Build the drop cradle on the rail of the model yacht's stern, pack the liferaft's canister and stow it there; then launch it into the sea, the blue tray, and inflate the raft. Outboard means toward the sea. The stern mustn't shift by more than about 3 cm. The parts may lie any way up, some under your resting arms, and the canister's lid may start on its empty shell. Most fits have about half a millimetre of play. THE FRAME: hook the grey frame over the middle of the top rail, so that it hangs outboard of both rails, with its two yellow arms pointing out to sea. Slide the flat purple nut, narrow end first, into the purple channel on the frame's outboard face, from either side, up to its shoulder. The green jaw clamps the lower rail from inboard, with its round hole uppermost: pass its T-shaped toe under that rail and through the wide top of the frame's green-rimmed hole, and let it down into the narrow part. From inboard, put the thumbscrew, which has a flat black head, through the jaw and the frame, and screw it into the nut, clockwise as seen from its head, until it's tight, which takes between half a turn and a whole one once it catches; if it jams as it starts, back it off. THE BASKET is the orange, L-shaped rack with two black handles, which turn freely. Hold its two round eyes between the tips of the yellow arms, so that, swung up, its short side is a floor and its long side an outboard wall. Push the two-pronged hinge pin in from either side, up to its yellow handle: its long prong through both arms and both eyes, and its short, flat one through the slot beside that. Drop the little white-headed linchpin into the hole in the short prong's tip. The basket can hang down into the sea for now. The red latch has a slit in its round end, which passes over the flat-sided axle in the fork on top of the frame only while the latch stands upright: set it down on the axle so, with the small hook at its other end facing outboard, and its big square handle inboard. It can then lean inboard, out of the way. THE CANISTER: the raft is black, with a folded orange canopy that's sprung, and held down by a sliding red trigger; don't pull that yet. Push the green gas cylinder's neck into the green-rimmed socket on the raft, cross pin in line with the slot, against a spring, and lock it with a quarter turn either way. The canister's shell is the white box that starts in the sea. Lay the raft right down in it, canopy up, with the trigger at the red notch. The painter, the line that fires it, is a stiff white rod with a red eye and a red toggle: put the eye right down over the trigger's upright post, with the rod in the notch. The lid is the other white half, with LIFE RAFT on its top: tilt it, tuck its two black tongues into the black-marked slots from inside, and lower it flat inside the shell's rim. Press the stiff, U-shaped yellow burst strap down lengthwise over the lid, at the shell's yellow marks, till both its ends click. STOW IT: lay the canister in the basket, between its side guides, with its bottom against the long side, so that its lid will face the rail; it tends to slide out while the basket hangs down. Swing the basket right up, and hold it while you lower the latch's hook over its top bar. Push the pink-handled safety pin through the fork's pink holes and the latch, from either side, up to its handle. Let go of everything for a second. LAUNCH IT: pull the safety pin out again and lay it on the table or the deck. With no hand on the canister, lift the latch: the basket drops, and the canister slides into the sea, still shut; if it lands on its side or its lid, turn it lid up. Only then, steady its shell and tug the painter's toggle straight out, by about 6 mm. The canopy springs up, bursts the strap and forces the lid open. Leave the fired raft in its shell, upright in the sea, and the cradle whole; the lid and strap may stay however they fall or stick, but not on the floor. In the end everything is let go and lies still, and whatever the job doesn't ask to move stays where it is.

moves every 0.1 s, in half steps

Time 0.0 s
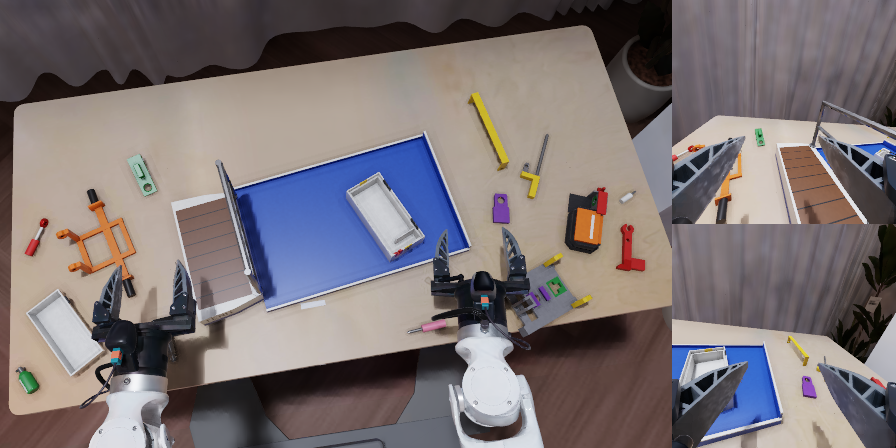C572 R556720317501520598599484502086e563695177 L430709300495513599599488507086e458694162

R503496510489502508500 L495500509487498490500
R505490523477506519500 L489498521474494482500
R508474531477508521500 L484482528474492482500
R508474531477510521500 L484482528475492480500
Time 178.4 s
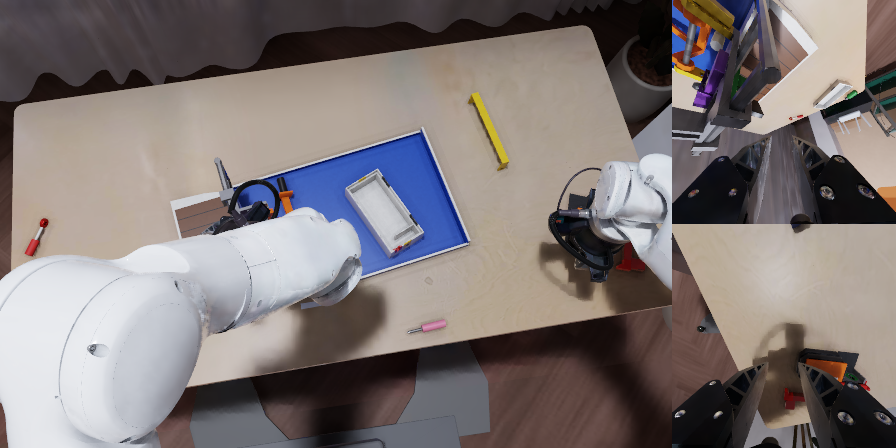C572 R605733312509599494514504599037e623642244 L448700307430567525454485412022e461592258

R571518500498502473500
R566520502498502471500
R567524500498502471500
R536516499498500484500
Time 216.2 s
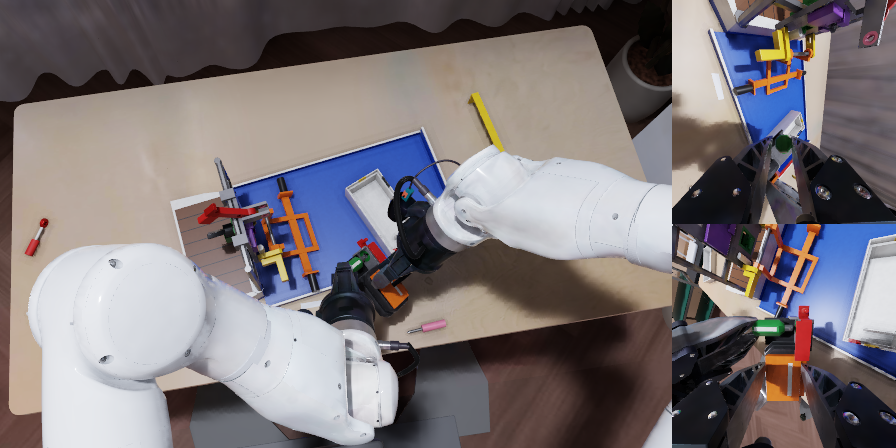C572 R519719297451584477560552560041e592610273 L504717301499568573493427568019e458611267

hold
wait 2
L500500500498500498490
L500500502
L499498504
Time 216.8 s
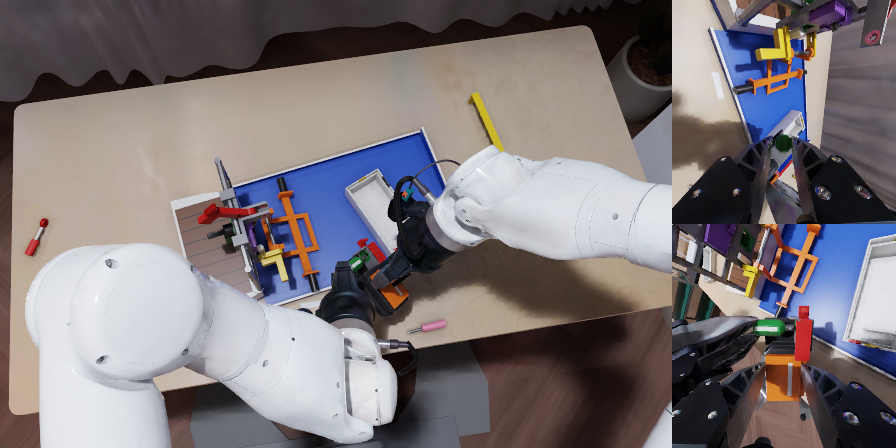C572 R519719297451584477560552560041e592610273 L505717301500569573492427568019e457611267

L502500502
L502500502
L503502505
L504502503
L504502503
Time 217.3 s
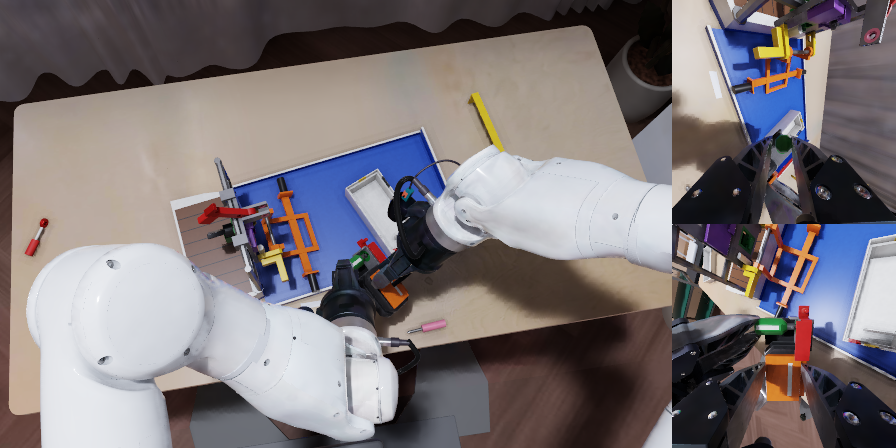C572 R519719297451584477560552560041e592610273 L505717301499568573492427568019e457611267

L502504500
L502504500
L504502501
L504502503
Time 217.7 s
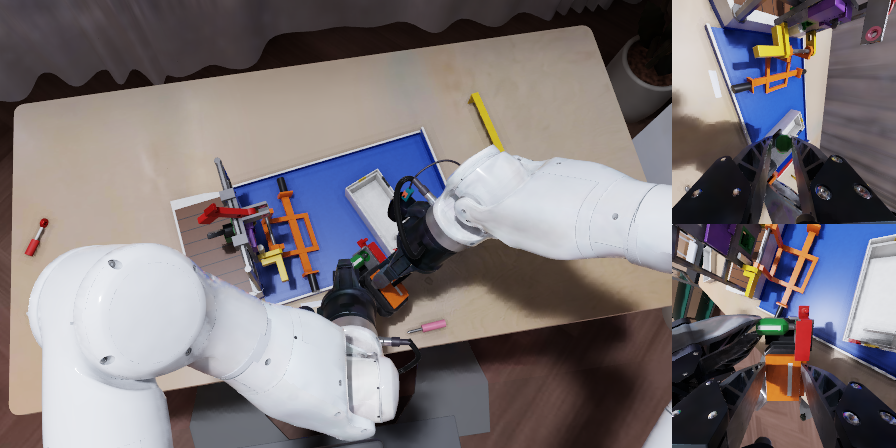C572 R519719297451584477560552560041e592610273 L505717302499568573492427568019e458611267

L504504503
L504504503
L504504503
L504504503
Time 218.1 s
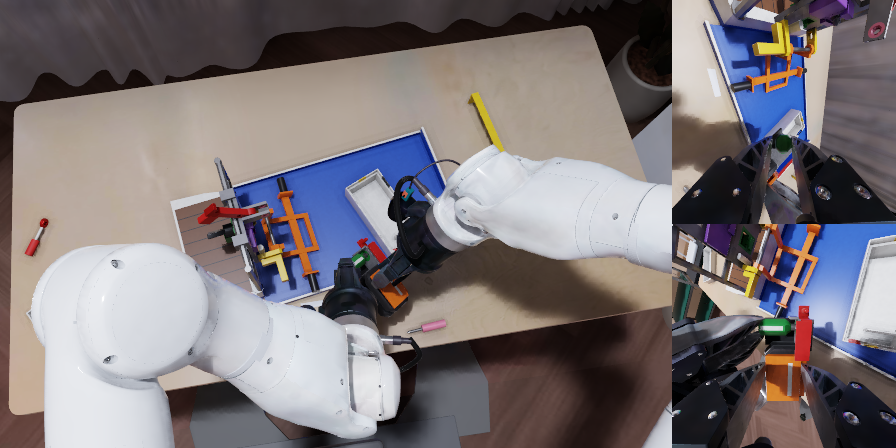C572 R519719297451584477560552560041e592610273 L506718302500568573492427568019e458612267

L504502503
hold
hold
hold
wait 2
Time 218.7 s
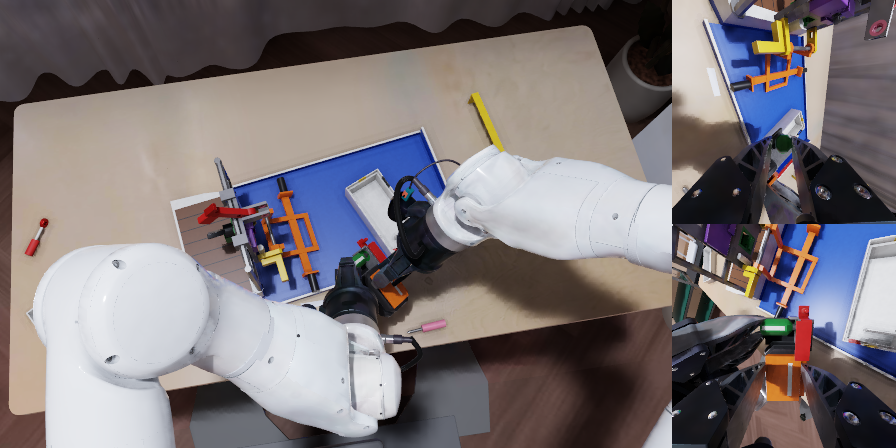C572 R519719297451584477560552560041e592610273 L506718302500569573492427568019e458612267

L504504503
L505506505502502498490
L505504505
L502502502
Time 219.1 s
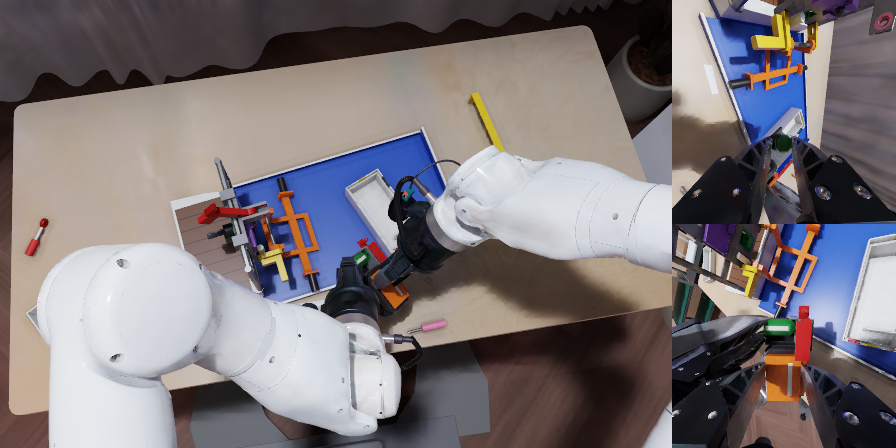C572 R519719297451584477560552560041e592610273 L507719303501568573492427568019e458613267

L502500500491492491490
L500500500481484481490
L500498502477480476490
L500498502479480477490
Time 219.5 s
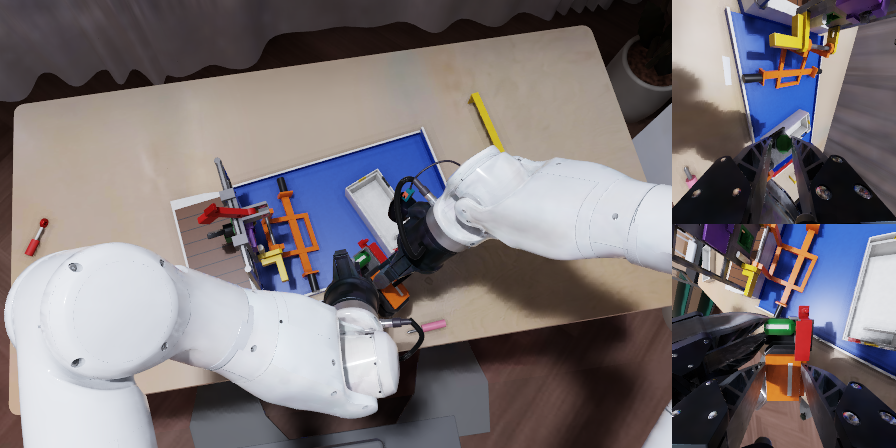C572 R519719297451584476561552560041e592610273 L507719303502577564476438575019e451612266

L500498502479480479490
L500498502477482478490
L500498502477482476490
L500498502479480477490
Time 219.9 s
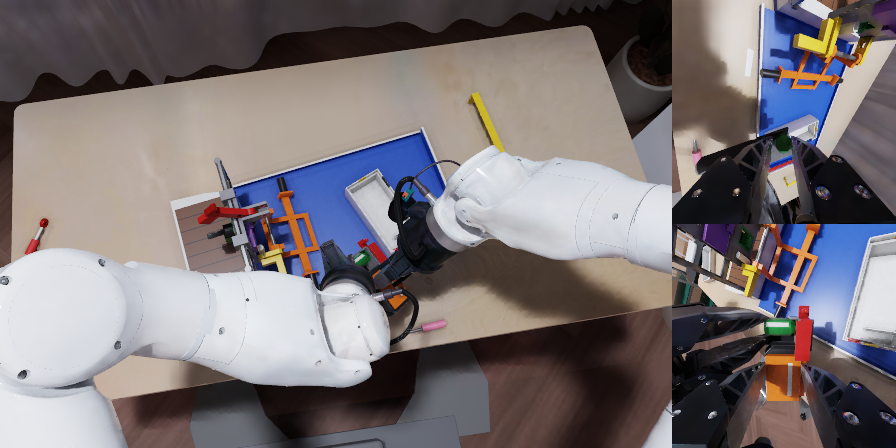C572 R519719297451584477560552560041e592610273 L507719303508586551457456579019e442611265

L500498502479480477490
L502498502477480476490
L502498502477480476490
L502500502479480479490
